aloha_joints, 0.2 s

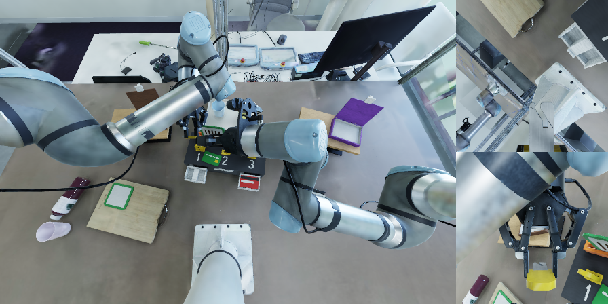R joints 28 -55 117 -60 99 73, 398 35 364, 31 71 -64, 28 -71 -65, 58. L joints -50 -172 -43 2 -146 -21, 443 97 317, -90 1 -43, 29 -72 -63, 38. Camera 192 -36 802, 35 0 -94, -1 -100 -1
[-0.871, -2.994, -0.742, 0.038, -2.545, -0.368, 0.43, 0.495, -0.968, 2.045, -1.045, 1.736, 1.279, 0.66]

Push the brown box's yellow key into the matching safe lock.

[-0.869, -3.007, -0.723, 0.043, -2.544, -0.379, 0.00, 0.495, -0.968, 2.045, -1.046, 1.736, 1.279, 0.66]
